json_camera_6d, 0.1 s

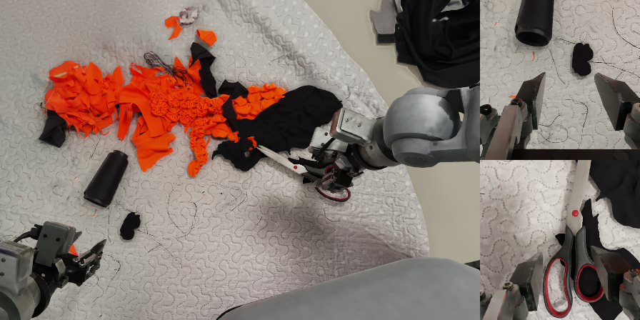R 154 26 858, -29 24 93, 25 -92 31, 47. L -266 141 776, 16 -23 96, 96 26 -9, 47. Camera 897, 0 -32 -95
{"right": {"position": [0.154, 0.026, 0.858], "rotation": [-0.923, -0.322, -0.211, 0.248, -0.916, 0.315], "gripper": 0.047}, "left": {"position": [-0.266, 0.141, 0.776], "rotation": [0.234, -0.937, -0.260, 0.960, 0.265, -0.092], "gripper": 0.047}}

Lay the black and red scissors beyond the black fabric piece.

{"right": {"position": [0.151, 0.021, 0.863], "rotation": [-0.919, -0.347, -0.185, 0.283, -0.910, 0.305], "gripper": 0.048}, "left": {"position": [-0.266, 0.141, 0.776], "rotation": [0.233, -0.937, -0.261, 0.960, 0.264, -0.092], "gripper": 0.048}}
